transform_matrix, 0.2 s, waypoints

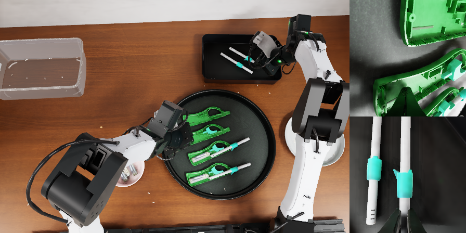R 555 -279 27, 33 39 -86, 77 -64 0, 8. L 290 -30 19, 18 -58 -80, 25 -76 60, 0. Camera 21 28 897, 37 -1 -93, -4 -100 0
right matrix: 0.547 0.770 0.329 0.555 0.661 -0.638 0.394 -0.279 0.513 0.002 -0.858 0.027; gripper: 0.008
left matrix: 0.952 0.250 0.176 0.290 0.306 -0.757 -0.578 -0.030 -0.012 0.604 -0.797 0.019; gripper: 0.000

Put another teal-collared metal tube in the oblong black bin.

right matrix: 0.550 0.767 0.332 0.556 0.652 -0.642 0.402 -0.280 0.522 -0.005 -0.853 0.027; gripper: 0.002
left matrix: 0.949 0.259 0.177 0.289 0.314 -0.765 -0.563 -0.028 -0.010 0.590 -0.808 0.016
